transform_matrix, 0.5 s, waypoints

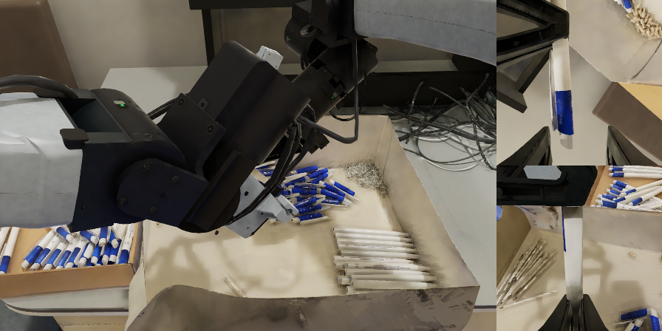R 362 -23 147, -33 77 -55, 94 32 -11, 8. L 341 31 195, 89 8 -45, -36 73 -58, 39. Camera -34 -11 492, 74 -3 -67, -7 -100 -3
right matrix: -0.097 0.940 -0.328 0.362 0.553 0.325 0.767 -0.023 0.828 -0.106 -0.551 0.147; gripper: 0.008
left matrix: -0.285 -0.362 0.888 0.341 -0.680 0.729 0.079 0.031 -0.675 -0.581 -0.454 0.195; gripper: 0.039

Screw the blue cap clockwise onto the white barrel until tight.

right matrix: -0.090 0.939 -0.332 0.363 0.555 0.325 0.766 -0.022 0.827 -0.115 -0.550 0.142; gripper: 0.000
left matrix: -0.261 -0.357 0.897 0.342 -0.693 0.716 0.083 0.029 -0.672 -0.600 -0.434 0.202; gripper: 0.040
